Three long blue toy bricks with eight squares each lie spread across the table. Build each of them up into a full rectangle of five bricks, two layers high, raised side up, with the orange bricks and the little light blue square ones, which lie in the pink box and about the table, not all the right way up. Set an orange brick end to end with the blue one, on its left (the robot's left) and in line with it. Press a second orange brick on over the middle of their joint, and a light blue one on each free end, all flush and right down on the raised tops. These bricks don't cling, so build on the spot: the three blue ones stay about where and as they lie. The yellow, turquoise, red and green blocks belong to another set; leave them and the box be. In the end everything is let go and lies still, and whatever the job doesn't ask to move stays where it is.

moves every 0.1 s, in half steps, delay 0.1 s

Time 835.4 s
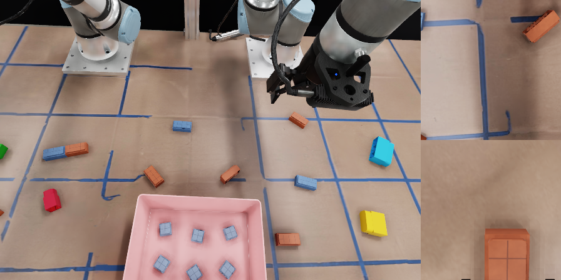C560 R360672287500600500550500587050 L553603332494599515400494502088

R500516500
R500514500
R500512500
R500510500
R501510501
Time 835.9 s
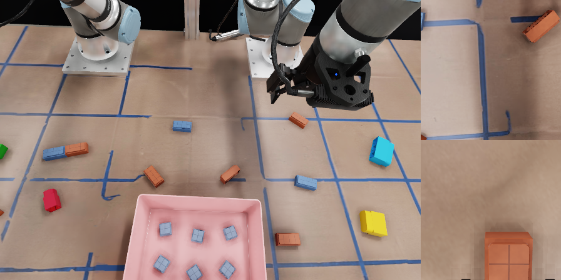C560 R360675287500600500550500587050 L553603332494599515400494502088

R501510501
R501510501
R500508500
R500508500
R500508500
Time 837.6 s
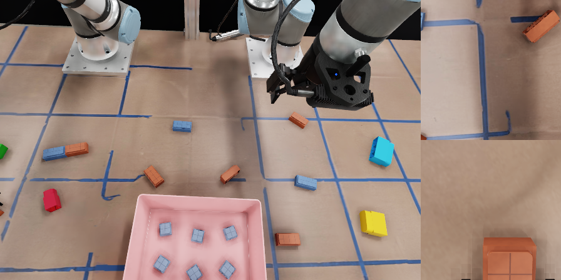C560 R360678287500600500550500587050 L553603332494599515400494502088

R500500500500500500460
R500500500500500500460
hold
R500488500500500500466
R500476500500500500468
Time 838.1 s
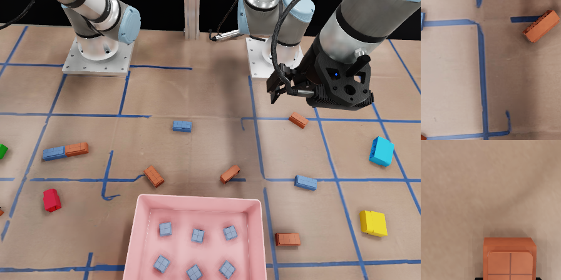C560 R360678287500600500550500587032 L553603332494599515400494502088

R500464500500500500468
R500452497500500500468
R500460497
R500470497
R500480497
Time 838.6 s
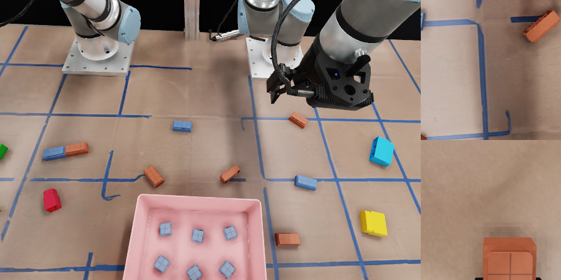C560 R360674288500600501550499587032 L553603332494599515400494502088

R501488499
R501490499
R501494499
R500496500
hold
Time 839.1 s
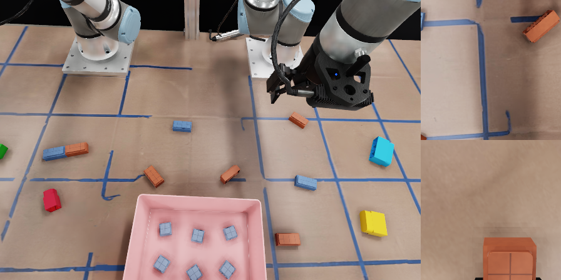C560 R360672288500600500550500587032 L553603332494599515400494502088

hold
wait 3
R510500509500496500490
R534494533500482500490
R572484570500462500490
R613478614500440500490
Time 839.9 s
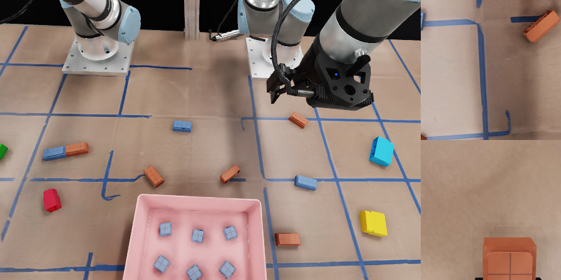C560 R362672289500600500548500588032 L553603332494599515400494502088

R646474657500420500490
R665476693500406500490
R631484660500424500490
R632490674500422500490
R623498674500424500490
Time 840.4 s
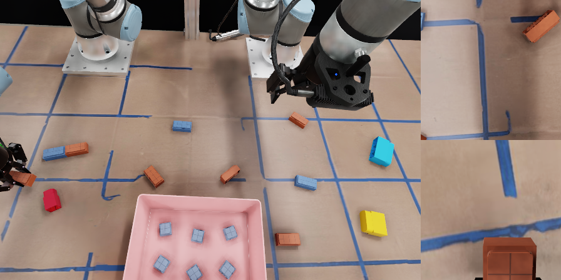C560 R382668311500600500511500599032 L553603332494599515400494502088

R614502669500428500490
R593504642500440500490
R564504600500458500490
R537502560500476500490
R519502533500488500490
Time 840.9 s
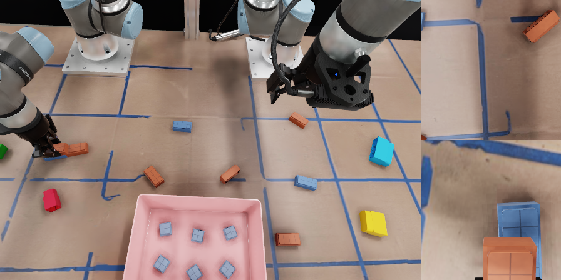C560 R397668333500600500478500598032 L553603332494599515400494502088

R509500516500494500490
R505500507
hold
hold
hold
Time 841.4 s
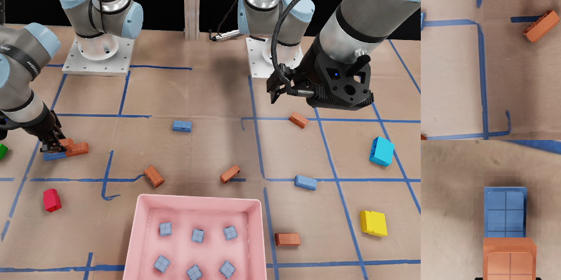C560 R399668336500600500474500597032 L553603332494599515400494502088

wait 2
R500504500
R499508501
R499510501
R500512503
R500514503
R500512503
R499510501
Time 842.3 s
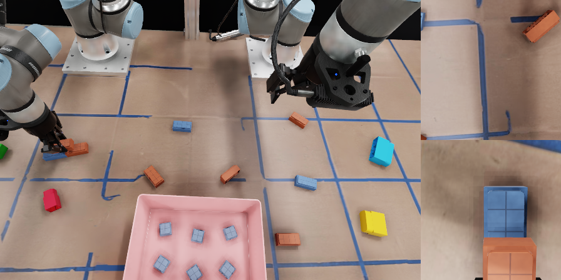C560 R399669336500600500474500597032 L553603332494599515400494502088

R499510501
R499510501
R499510501
R500510500
R500510500
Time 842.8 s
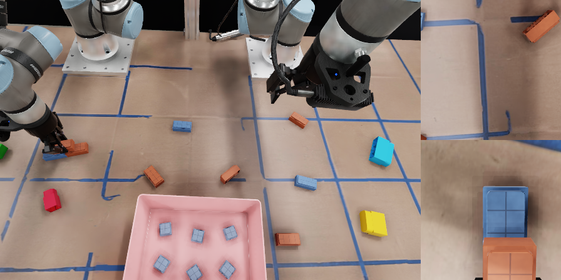C560 R399671336500600500474500597032 L553603332494599515400494502088

R500510500
R500510500
R499510501
R500510500
R499510499
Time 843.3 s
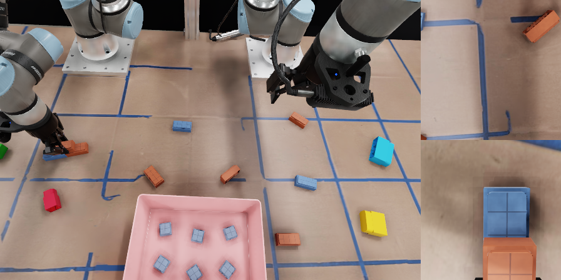C560 R399672336500600500474500597032 L553603332494599515400494502088

R499508499
R499506499
R500504500
hold
hold
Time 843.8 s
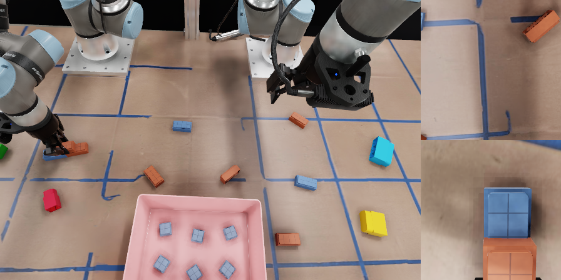C560 R399673336500600500474500597032 L553603332494599515400494502088

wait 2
R500500500500500500518
R500500500500500500518
R500500500500500500518
R500498500500500500518
R500486500500500500512
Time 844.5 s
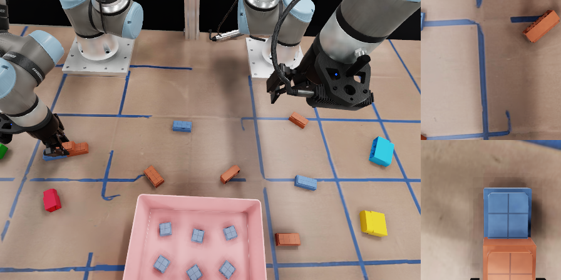C560 R399673336500600500474500597044 L553603332494599515400494502088

R500474500
R500464500
R499454499
R499452499
R499450499
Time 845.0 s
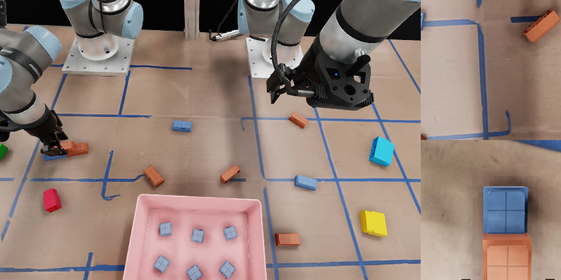C560 R399670336500600500474500597050 L553603332494599515400494502088

R499460499
R499472499
R499484499
R499490499
R499494499
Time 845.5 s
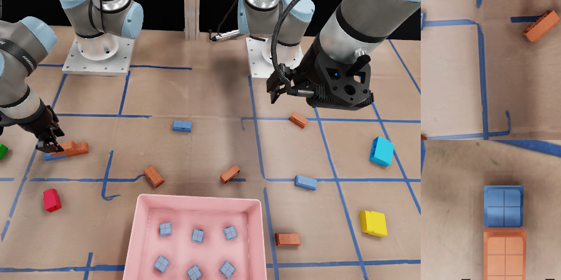C560 R399665336500600500475500597050 L553603332494599515400494502088

hold
hold
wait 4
R504500493500496500500
R515492471500486500500
R532480437501468501500
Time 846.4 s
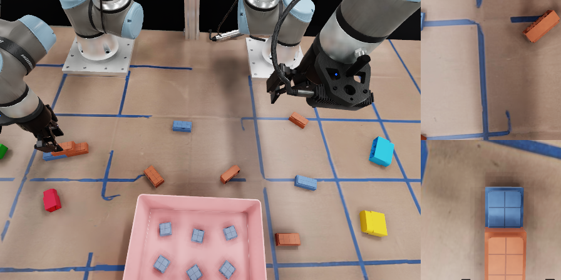C560 R399664335500600500474500597050 L553603332494599515400494502088

R558468399501448501500
R587456360503428503500
R624446331502408504500
R661438311503394505500
R635452352502414504500
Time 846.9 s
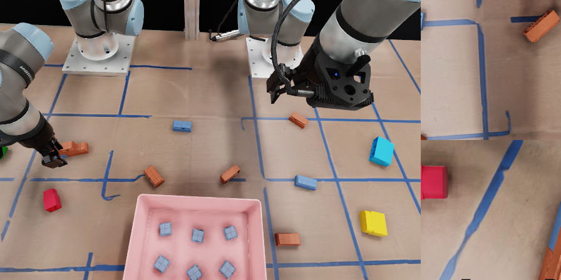C560 R408658319499600500448499585050 L553603332494599515400494502088

R664450352503406505500
R693448356503400505500
R731444355503388505500
R692456390504410504500
R711458402504408504500
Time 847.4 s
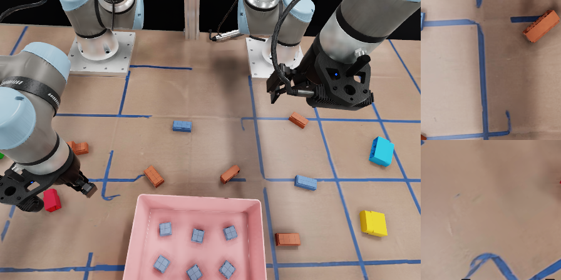C560 R434650295496600500412497548050 L553603332494599515400494502088

R721462421504408504500
R733464432503406505500
R729466447503410505500
R702472466502422504500
R656480481503440503500
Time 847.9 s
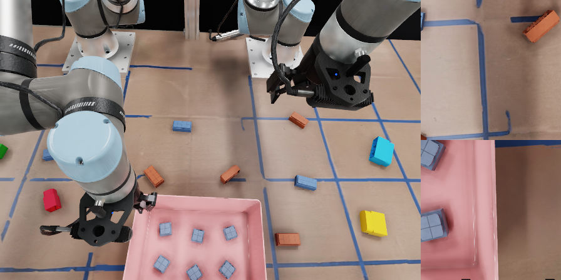C560 R467644283494600499400494502050 L553603332494599515400494502088

R604490491501460501500
R561496498501476501500
R533500500501488501500
R516502501
R507502501
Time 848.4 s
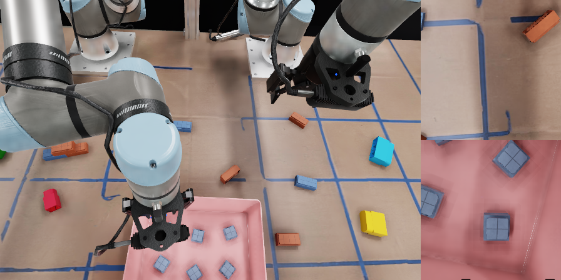C560 R482641281493600499402493481050 L553603332494599515400494502088

R504504501
hold
hold
hold
hold
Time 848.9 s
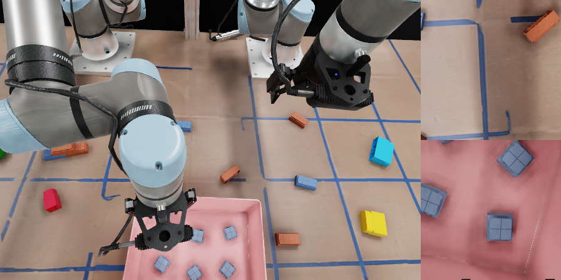C560 R483642281493600499402493480050 L553603332494599515400494502088

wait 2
R499530499
R500600497500506500500
R500668500500508500500
R497686503500510500500
R497650506500508500500
R496600504
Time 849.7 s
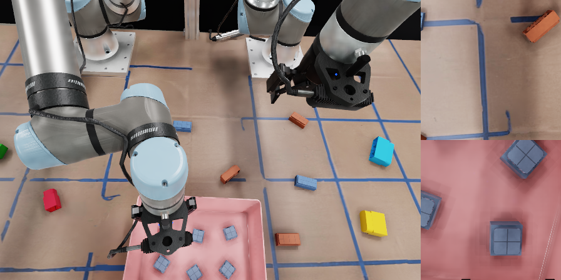C560 R483657281493600499402493483050 L553603332494599515400494502088

R497556503
R499528501
R499514501
R499506501
hold
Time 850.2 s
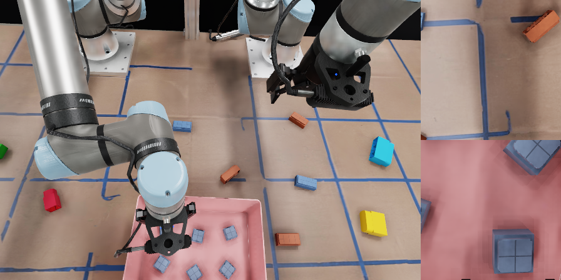C560 R483667281493600499401493485050 L553603332494599515400494502088

hold
hold
hold
hold
R500498500500500500513
R500498500500500500513
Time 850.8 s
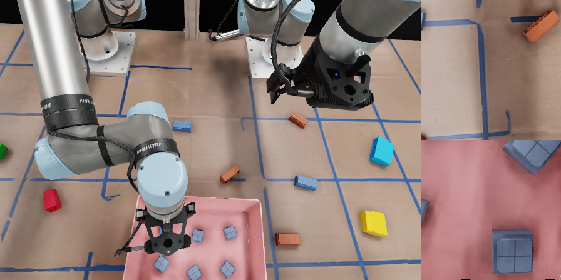C560 R483667281493600499401493485050 L553603332494599515400494502088

R501502493500498500513
R502508486500498500512
R502512480
R503518481
R502522486
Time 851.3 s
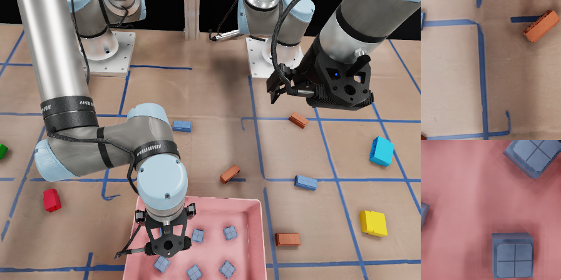C560 R483667281493600499402493484062 L553603332494599515400494502088

R502524489
R502524491
R501518493
R501518496
R501516496
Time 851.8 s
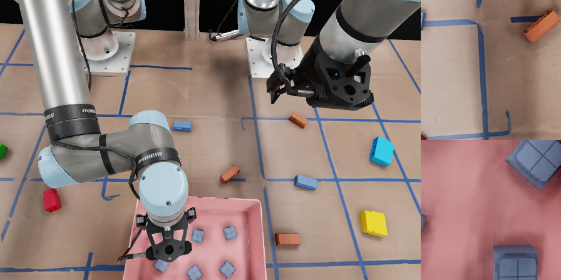C560 R483671279493600500402493484062 L553603332494599515400494502088

R500516497
R500516497
R499516499
R500516500
R500516500
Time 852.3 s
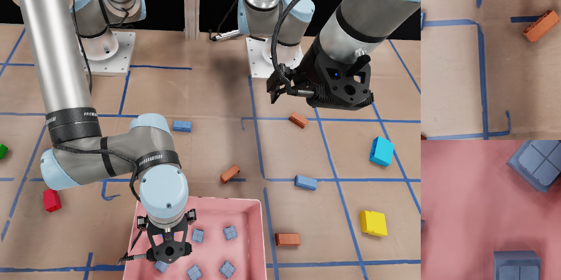C560 R483672278493600499402493484062 L553603332494599515400494502088

R500514500
R500512500
R500512500
R500512500
R500512500
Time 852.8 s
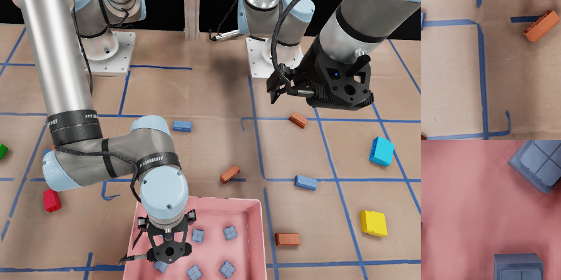C560 R483674278493600499402493484062 L553603332494599515400494502088

R500512500
R500512500
R500512500
R500512500
R500512500
